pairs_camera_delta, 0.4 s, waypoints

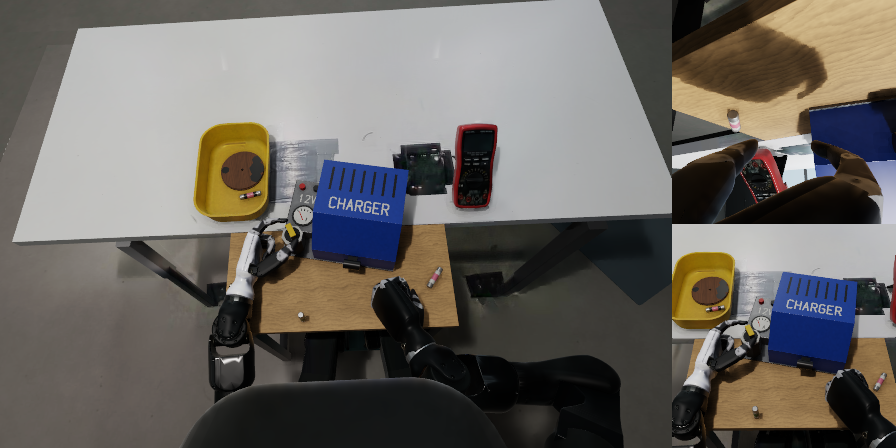R 128 125 817, 34 -38 86, -90 -40 18, 42, tips -6 82 170, -6 145 178, -16 96 119, -34 97 119, -51 98 109. L -94 15 843, 88 -46 8, -46 -81 37, 43, tips -14 88 171, -15 153 177, 1 103 122, 22 107 121, 38 109 117. Camera 853, -5 -40 -91

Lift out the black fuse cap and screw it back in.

R: position x=+50 y=+5 z=+1 rotation rx=-1.9 ry=+4.2 rz=+7.0 grip=+7 thumb thumb_x=+0 thumb_y=+0 thumb_z=+0 index index_x=+0 index_y=+0 index_z=+0 | L: position x=+0 y=+0 z=+1 rotation rx=-0.2 ry=-0.2 rz=+0.0 grip=+7 thumb thumb_x=+0 thumb_y=+0 thumb_z=+0 index index_x=+0 index_y=+0 index_z=+0
